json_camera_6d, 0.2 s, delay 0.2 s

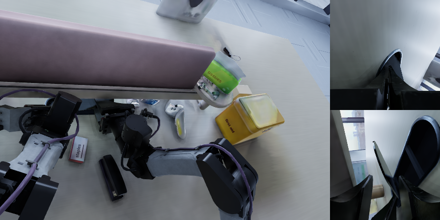R -206 -18 784, -44 -71 54, -30 69 66, 37. L -328 -5 746, -55 -36 75, 20 -93 -29, 0. Camera 700, 48 -50 -72
{"right": {"position": [-0.206, -0.018, 0.784], "rotation": [0.846, -0.128, 0.517, -0.299, 0.689, 0.660], "gripper": 0.037}, "left": {"position": [-0.328, -0.005, 0.746], "rotation": [-0.809, 0.006, -0.588, 0.205, -0.934, -0.292], "gripper": 0.000}}

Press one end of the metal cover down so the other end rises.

{"right": {"position": [-0.205, -0.020, 0.790], "rotation": [0.851, -0.125, 0.510, -0.285, 0.706, 0.648], "gripper": 0.037}, "left": {"position": [-0.329, -0.002, 0.746], "rotation": [-0.808, -0.004, -0.590, 0.205, -0.939, -0.274], "gripper": 0.000}}
